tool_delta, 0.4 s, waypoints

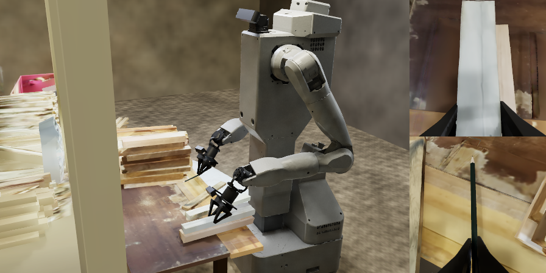R -27 909 1958, -50 68 -53, -73 -1 68, 6. L 34 908 1513, -59 75 -30, -45 1 89, 41. Camera 979, 0 34 94, 100 0 0

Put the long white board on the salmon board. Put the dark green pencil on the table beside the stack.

R537483540500500501494 L492519519500501498459
